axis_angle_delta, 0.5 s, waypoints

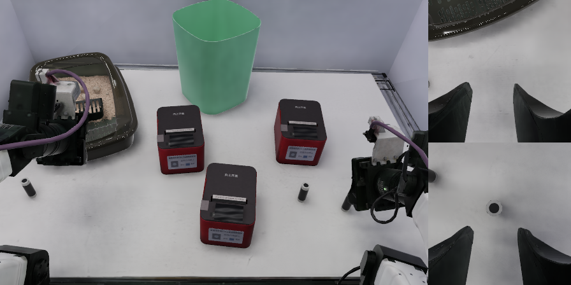R 198 -327 88, 70 12 -70, 16 -99 0, 46. L 267 280 132, 73 -1 -68, -2 -100 0, 39. Camera -243 3 699, 69 -2 -72, -1 -100 2

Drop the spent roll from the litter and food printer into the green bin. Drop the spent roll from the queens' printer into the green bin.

right position: 0.1 0.0 0.0; rotation: 0.17 -0.92 0.36 0.2; gripper: 4.7
left position: -3.5 12.2 -4.0; rotation: -0.04 0.21 0.98 8.2; gripper: 4.5
